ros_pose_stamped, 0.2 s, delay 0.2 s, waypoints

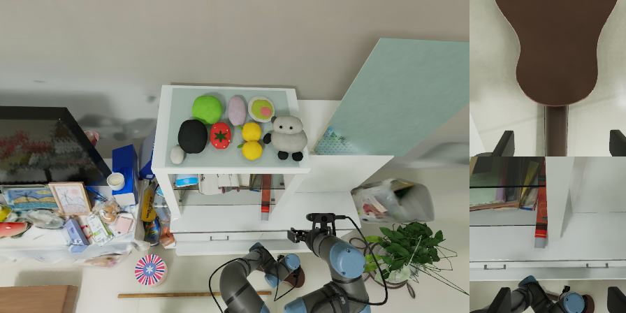R 379 -334 845, 48 0 -87, -1 -100 0, 88. L 330 -394 76, -4 5 -100, -97 25 5, 87. Camera 149 -2 1774, 50 -9 -86, -4 -100 8
right_pose: {position: {x: 0.3786, y: -0.3343, z: 0.8450}, orientation: {x: 0.968, y: -0.003, z: 0.250, w: 0.002}}
right_gripper: {position: 0.0876}
left_pose: {position: {x: 0.3299, y: -0.3941, z: 0.0756}, orientation: {x: 0.613, y: -0.790, z: -0.034, w: 0.001}}
left_gripper: {position: 0.0871}

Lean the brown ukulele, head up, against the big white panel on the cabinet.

left_pose: {position: {x: 0.3284, y: -0.3923, z: 0.0510}, orientation: {x: 0.612, y: -0.790, z: -0.033, w: 0.001}}
left_gripper: {position: 0.0664}
